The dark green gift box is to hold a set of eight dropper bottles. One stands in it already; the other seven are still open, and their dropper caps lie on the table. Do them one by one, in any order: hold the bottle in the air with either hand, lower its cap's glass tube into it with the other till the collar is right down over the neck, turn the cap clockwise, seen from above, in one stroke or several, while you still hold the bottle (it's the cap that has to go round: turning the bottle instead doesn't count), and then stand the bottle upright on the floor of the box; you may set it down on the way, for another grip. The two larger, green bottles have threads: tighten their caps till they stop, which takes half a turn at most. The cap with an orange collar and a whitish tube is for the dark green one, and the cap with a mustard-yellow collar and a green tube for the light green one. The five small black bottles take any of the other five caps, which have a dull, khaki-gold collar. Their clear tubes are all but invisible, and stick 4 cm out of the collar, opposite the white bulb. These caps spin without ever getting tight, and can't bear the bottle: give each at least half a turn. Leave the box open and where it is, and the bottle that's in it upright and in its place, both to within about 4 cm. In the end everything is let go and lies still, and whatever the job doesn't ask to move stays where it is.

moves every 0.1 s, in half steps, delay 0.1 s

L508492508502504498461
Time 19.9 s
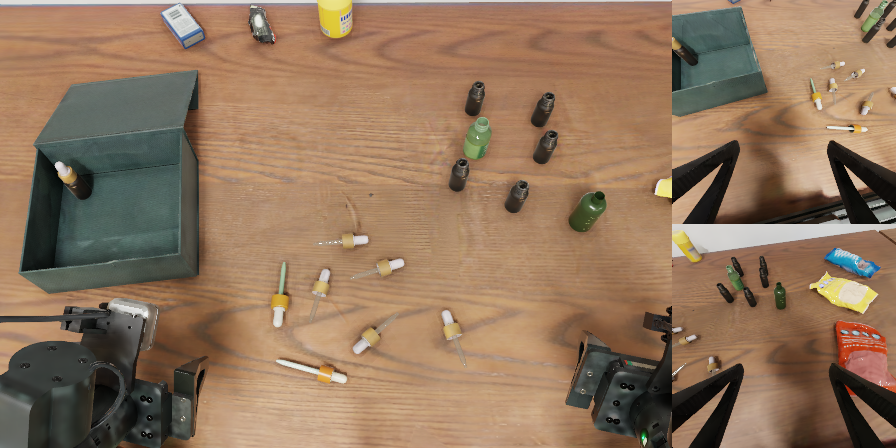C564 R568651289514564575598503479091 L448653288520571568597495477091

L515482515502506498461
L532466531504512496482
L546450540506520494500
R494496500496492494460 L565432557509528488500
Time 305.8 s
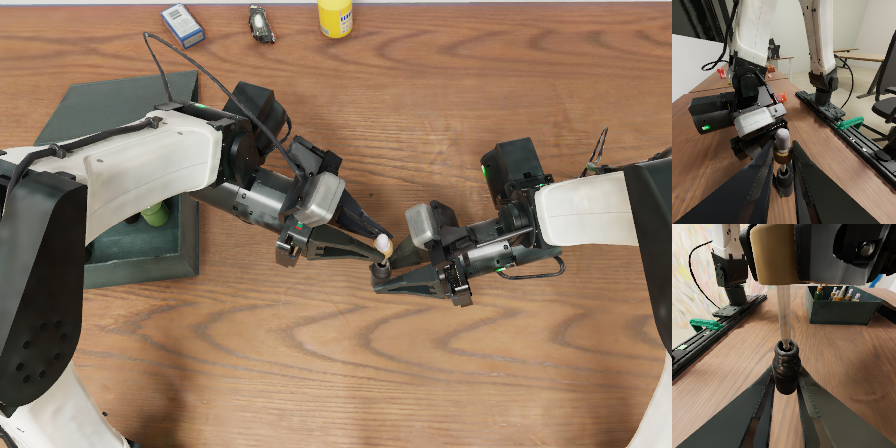C564 R503660310405525483482502598022 L507638309592517464463505407019

L500516502494500504490
L500516504494500504490
L500514504
L500514504
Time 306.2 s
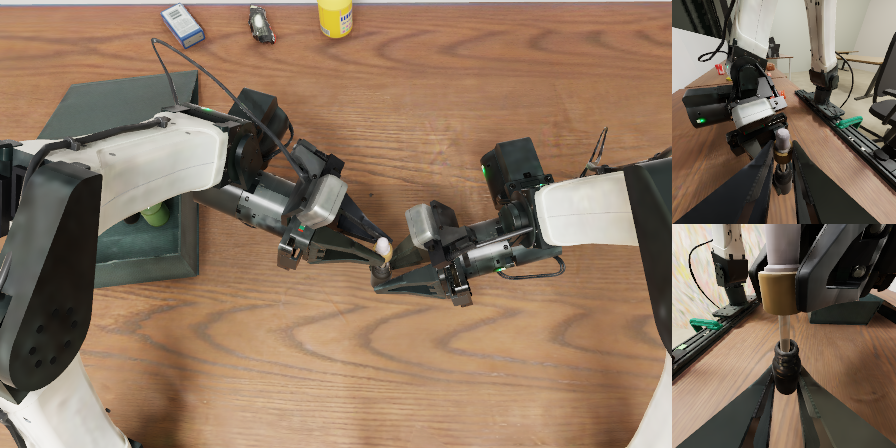C564 R503660310405525483482502598022 L507641310592517464463501407019

L500514504498500502490
L500514502
L500516502
L500516502
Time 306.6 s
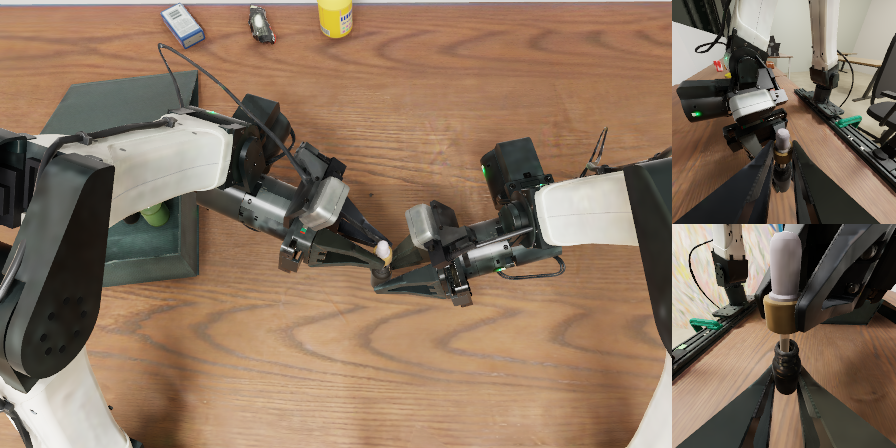C564 R503660310405525483482502598022 L507642310591517463463499407019

L500516500
L500518500
L500518500
L500518500
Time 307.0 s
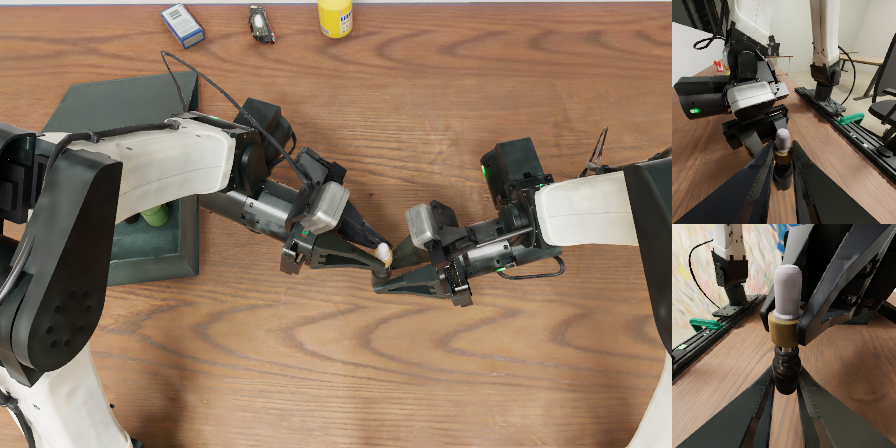C564 R503660310405525483482502598022 L507645310592517463463500407019

L500518500
L500518498
L500516498
L498518498
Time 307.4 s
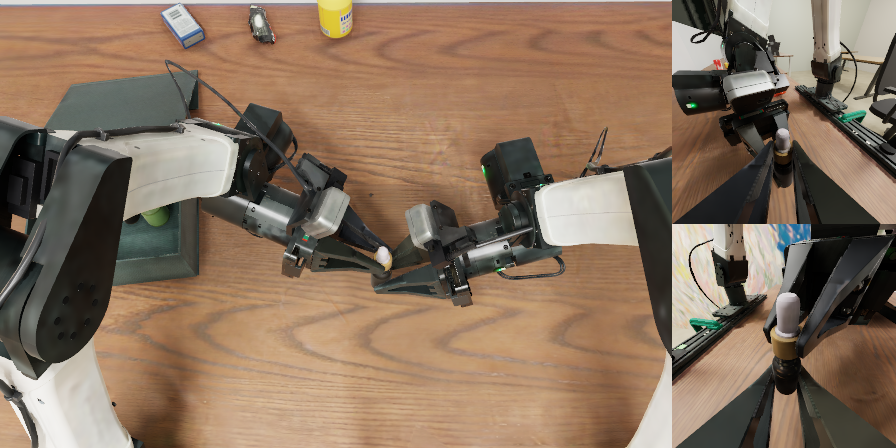C564 R503660310405526483482502598022 L507647310592517463463500407019

L500520500
L500518500
L500512500
L500506498
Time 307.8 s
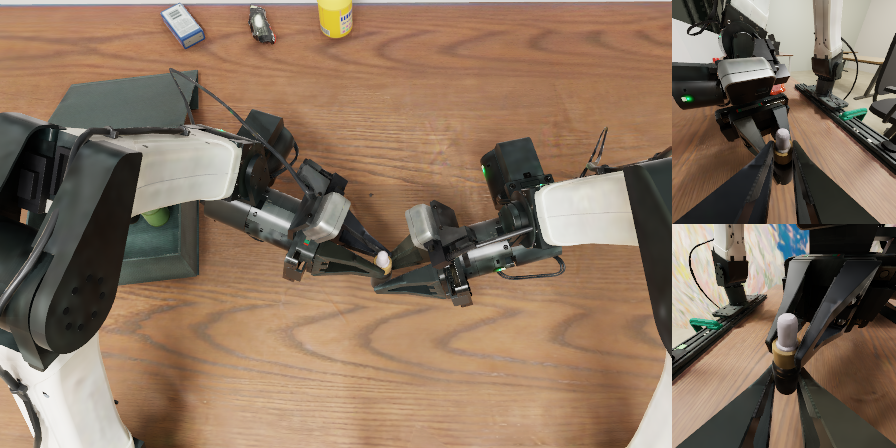C564 R503660310405526483482502598022 L507650310591517463463500407019

L500504500
hold
hold
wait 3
L500490506504500500524
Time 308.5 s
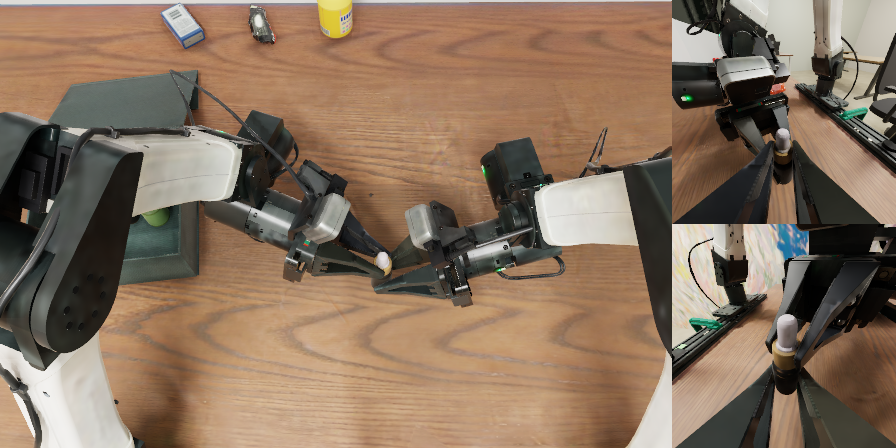C564 R503660310405526483482502598022 L507650310591517463463500407019

L501476512508500500524
L497474516512498503516
L493472524516498507500
L481464527519498511512
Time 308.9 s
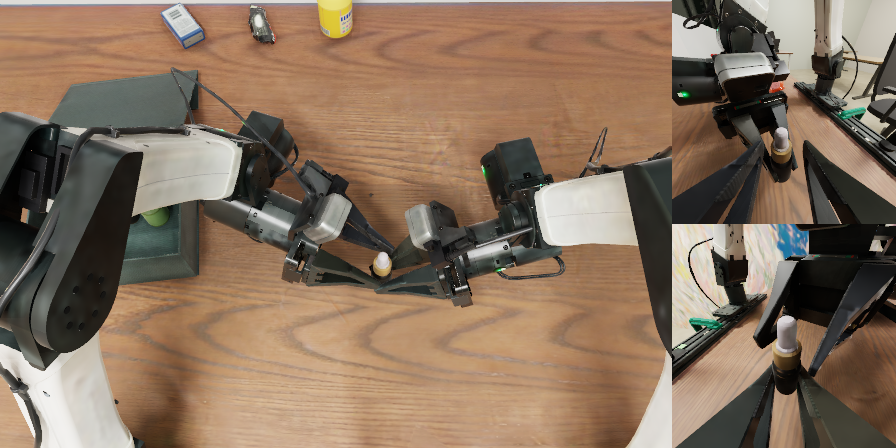C564 R503660310405526483482502598022 L506651310591520463463496407041

L469454532523498511512
L457450528531496521506
L451450522538492532500
L468452510536478538500
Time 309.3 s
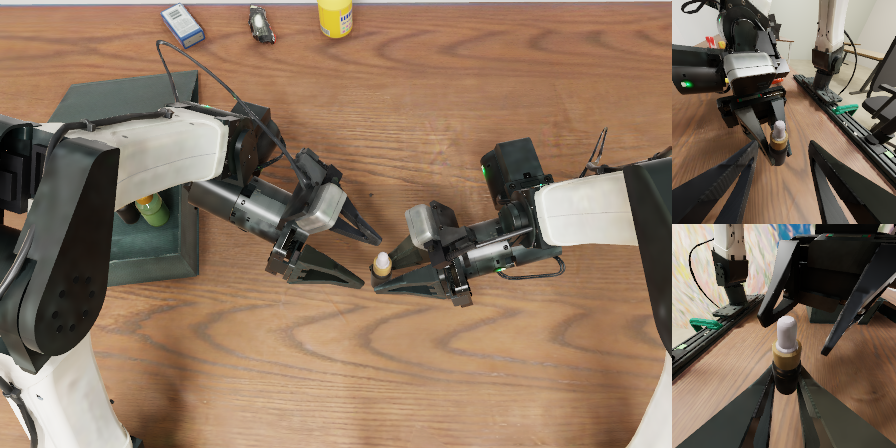C564 R503660310405526483482502598022 L501647311587533465464495407053

L484460497526462539500
L487474485504438538500
L491486476486424535500
L491490478475406529500
